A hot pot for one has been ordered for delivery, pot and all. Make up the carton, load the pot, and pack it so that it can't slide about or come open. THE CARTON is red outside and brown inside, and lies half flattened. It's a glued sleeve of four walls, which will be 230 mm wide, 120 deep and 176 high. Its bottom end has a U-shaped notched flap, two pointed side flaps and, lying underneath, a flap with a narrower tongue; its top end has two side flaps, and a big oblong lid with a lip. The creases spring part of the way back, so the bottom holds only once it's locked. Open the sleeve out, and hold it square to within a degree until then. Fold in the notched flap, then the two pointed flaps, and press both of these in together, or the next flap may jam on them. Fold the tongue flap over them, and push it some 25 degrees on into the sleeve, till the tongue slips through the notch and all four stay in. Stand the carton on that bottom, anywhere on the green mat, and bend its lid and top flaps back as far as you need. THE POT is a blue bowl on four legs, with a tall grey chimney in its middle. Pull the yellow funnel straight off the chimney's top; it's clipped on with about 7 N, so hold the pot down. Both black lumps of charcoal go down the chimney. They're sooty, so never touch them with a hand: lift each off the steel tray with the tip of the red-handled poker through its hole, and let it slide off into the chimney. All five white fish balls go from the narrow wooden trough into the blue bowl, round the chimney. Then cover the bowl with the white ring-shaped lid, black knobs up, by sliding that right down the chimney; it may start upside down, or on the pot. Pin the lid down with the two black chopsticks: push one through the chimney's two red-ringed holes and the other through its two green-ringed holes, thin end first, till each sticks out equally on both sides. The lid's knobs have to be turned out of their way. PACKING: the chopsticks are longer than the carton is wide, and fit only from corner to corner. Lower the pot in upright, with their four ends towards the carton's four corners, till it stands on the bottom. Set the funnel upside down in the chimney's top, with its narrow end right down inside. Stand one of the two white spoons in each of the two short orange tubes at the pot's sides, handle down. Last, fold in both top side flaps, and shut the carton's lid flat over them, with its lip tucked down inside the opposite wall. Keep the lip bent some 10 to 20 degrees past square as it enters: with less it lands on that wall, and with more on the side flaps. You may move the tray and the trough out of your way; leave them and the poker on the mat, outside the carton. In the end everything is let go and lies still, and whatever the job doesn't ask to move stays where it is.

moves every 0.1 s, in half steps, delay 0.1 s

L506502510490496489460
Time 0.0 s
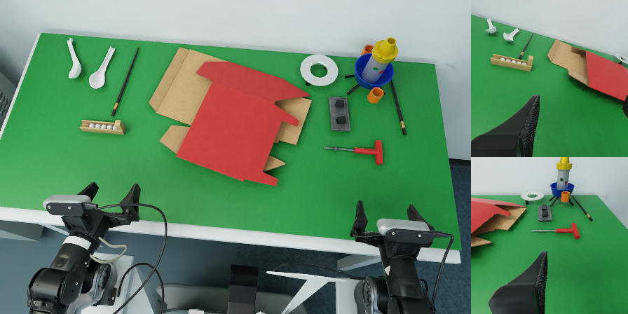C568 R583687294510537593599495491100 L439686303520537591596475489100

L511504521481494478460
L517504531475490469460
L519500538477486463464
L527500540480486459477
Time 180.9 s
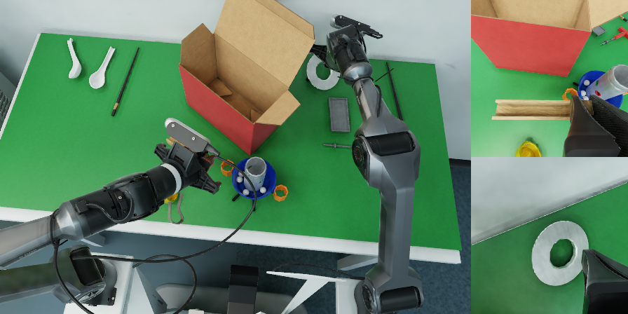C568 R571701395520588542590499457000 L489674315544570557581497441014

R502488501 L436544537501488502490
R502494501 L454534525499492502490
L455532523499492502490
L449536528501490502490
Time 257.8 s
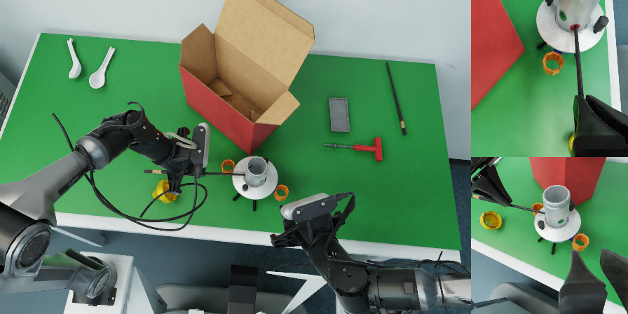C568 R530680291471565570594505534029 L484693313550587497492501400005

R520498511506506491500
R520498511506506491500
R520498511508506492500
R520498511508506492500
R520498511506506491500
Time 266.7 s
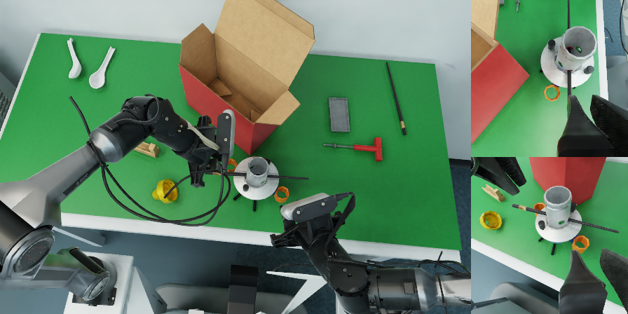C568 R530680291471565570594505534029 L496680313550586497492501400020

R521498514506506491500 L494496500
R521498514508506492500 L494496500
R520498511508506492500 L494498500
R520498511506506491500 L494498500
R520498511506506491500 L494496500
R520498511508506492500 L494496500
R520498511508506492500 L496496501
R520498511506506491500 L496496501
R522498512506506491500 L494498500
R521498514508506492500 L494496500
R520498511508506492500 L494496500
R520498511506506491500 L494496500
R520498511506506491500 L494498500
R520498511508506492500 L494498500
R520498511508506492500 L496498499
R520498511506506491500 L496498499
R521498514506506491500 L496498499
R521498514508506492500 L496498499
R520498511508506492500 L496498499
R520498511506506491500 L496498499
R520498511506506491500
R520498511508506492500
R520498511508506492500
R520498511506506491500
R522498512506506491500
R540502535503510488492 L501504490503492497500
R559508557498514483492 L503508480508484492500
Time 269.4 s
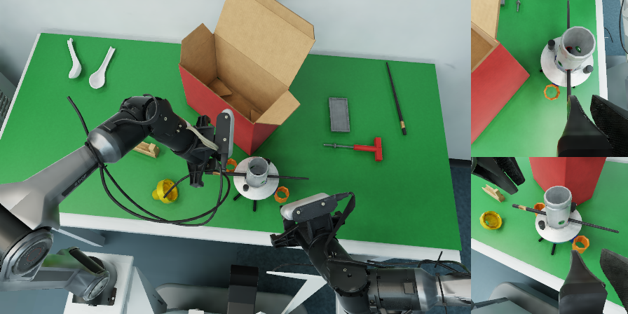C568 R530680291471565570594505534029 L496679313550586497492501400020

R572514571495516480495 L507510475509476488500
R574516571493516480500 L513510473512474485500
R573512569494514482500 L515508473511474480500
R571510566494514484500 L515508473512474478500
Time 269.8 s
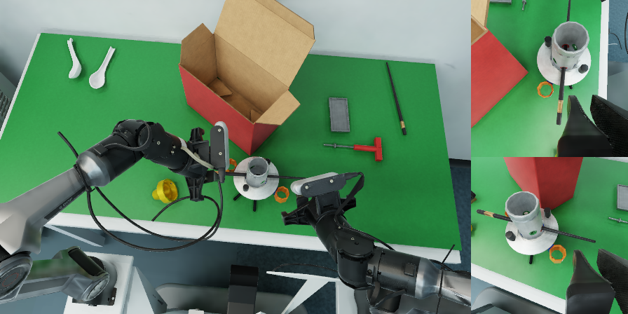C568 R539683301482570569596499526022 L495681309553585506502506400020

R569512566493514486500 L513506474510472478500
R569512566491514485500 L513506474510472478500
R569514566491512485500 L511506476510472478500
R570516564491510485500 L510506478509474475500
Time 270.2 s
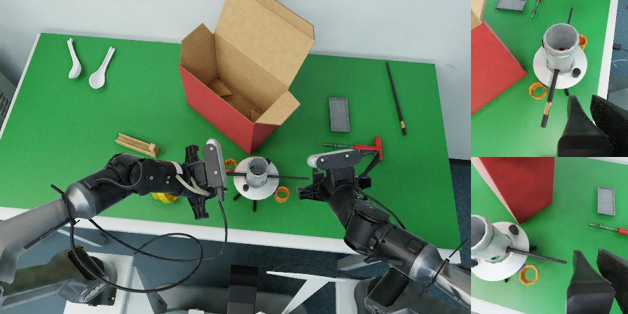C568 R550685314492573568598495518022 L496683303560577520518511402020

R570518562491510487500 L508506479509476473500
R569516562491510487500 L508506479511476474500
R569516560490510489500 L506506479510478472500
R571518560490510489500 L505506481508478469500
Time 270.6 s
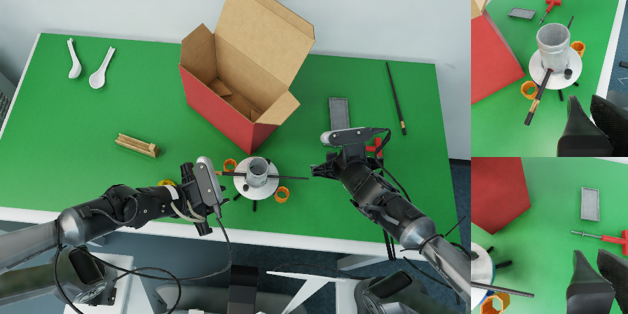C568 R559687324498576565599491513022 L497685298566569530529513405020

R570518558490508491500 L502506484508482469500
R570518558489508493500 L502504486507484467500
R570518556489506493500 L502502484507488467500
R569518553489506493500 L503500482507488465500
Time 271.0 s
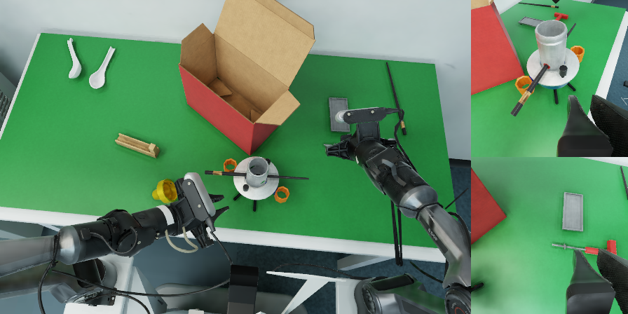C568 R571690336504579562599489508022 L497688294572557540542509410020

R569520553489506495500 L500500484507488465500
R567520553489506495500 L496504484505488466500
R567520553488504497500 L493504486503488466500
R567520551490504499500 L496500493502492476500
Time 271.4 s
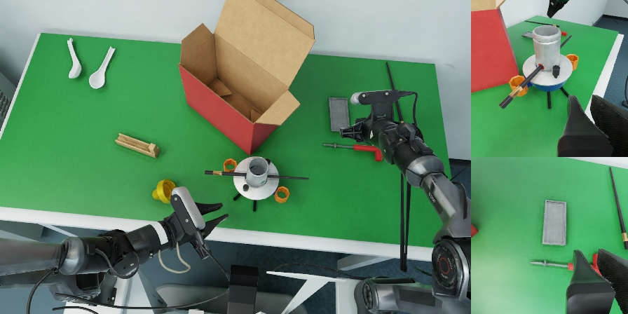C568 R581693346508581559599487505022 L496689290579542545548504412020

R568520549490502499500 L498494499502494486500
R564522546487502501500 L499494502502496494500
R563522544487500501500
R563524544487500503500
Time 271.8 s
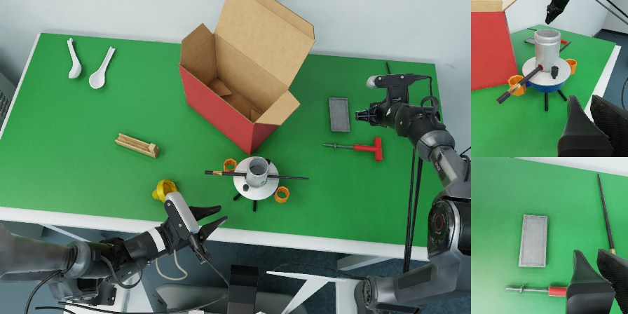C568 R592695357509582557599487503022 L496689289581536547550500414020

R563524542489500503500
R563524542488498505500
R562524541490498506500
R556524538490496506500
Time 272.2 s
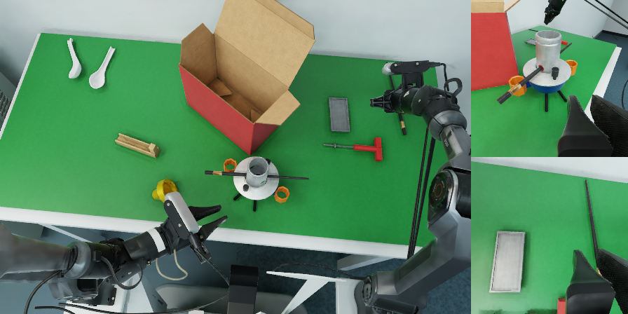C568 R603698367508583555599489502022 L496689289580535548551500414020

R538518522490496506500
R529516516490496506500
R524514512492496506500
R524514511492496506500
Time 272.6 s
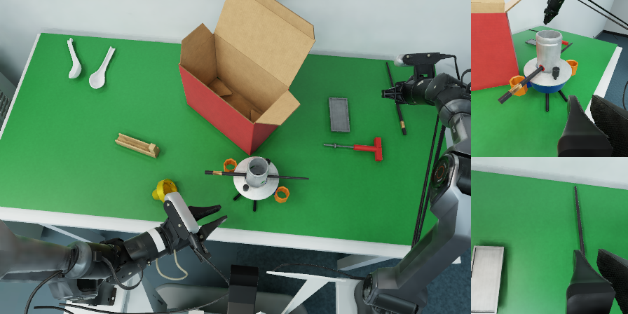C568 R611700374506584555600491503022 L496689289580535548551500414020

R521514508493498504500
R515512504493498504500
R510510501493496504500
R509508498493496504500
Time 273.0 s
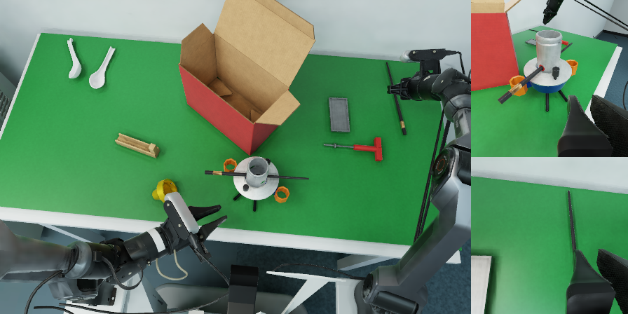C568 R615702377505584555600492503022 L496689289580535548551500414020

R509508498493496504500
R509508498493498504500
R507508496493498504500
R502508492493498504500
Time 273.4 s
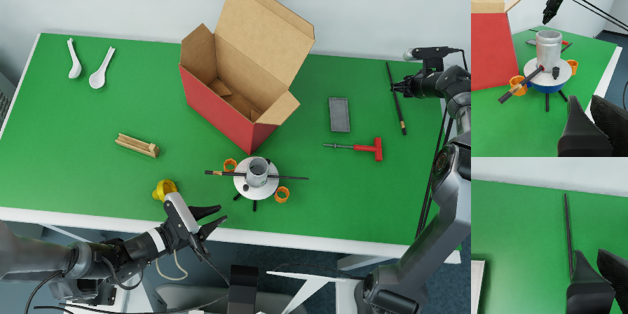C568 R617703379505584555600492504022 L496689289580535548551500414020

R499506489493498504500
R497506489493496504500
R495504486493496504500
R495504486493498502500
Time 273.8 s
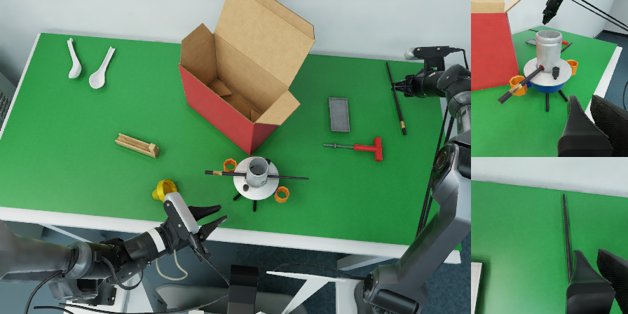C568 R618703380504584554600493504022 L496689289580535548551500414020

R495504486493498502500
R495504486493498502500
R495504486493498502500
R495504486493498502500
R495504486493498502500
R495504486493498502500
R495504486493498502500
R497504489495498503500
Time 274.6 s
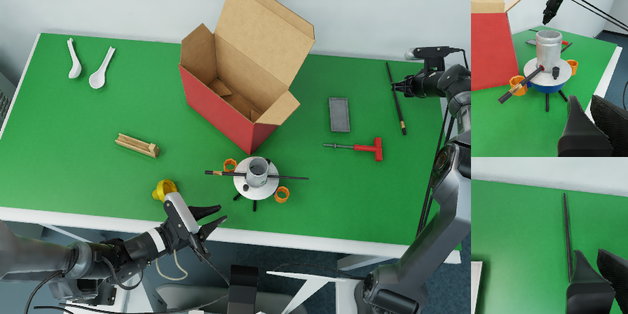C568 R618703380503584554600493504022 L496689289580535548551500414020

R498502491
R499500496
hold
hold
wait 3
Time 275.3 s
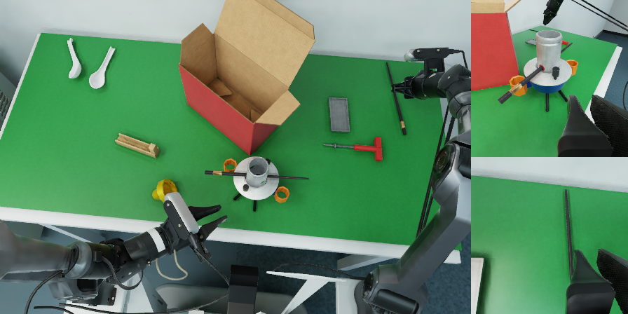C568 R618704379503585552600494504022 L496689289580535548551500414020

hold
hold
R496524509499500504500
R491548518497500505500
R488570528496500507500
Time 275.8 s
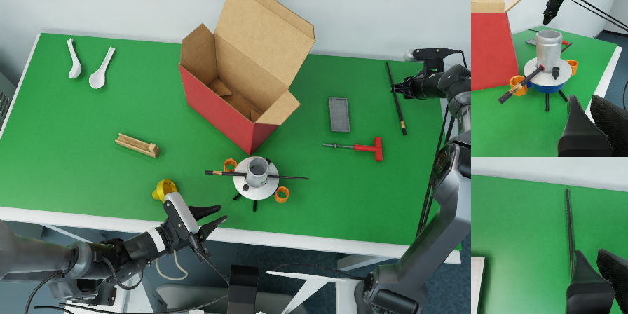C568 R617704379502585552600495505022 L496689289580535548551500414020

R486578536496500507500
R490552530
R491526525
R495510519504498501500
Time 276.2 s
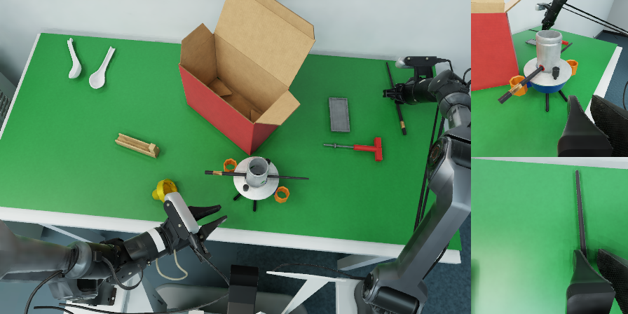C568 R616716381498588548600500504022 L496689289580535548551500414020

R495502517
R496502515
R495502511502500499478
R497502512502500499478
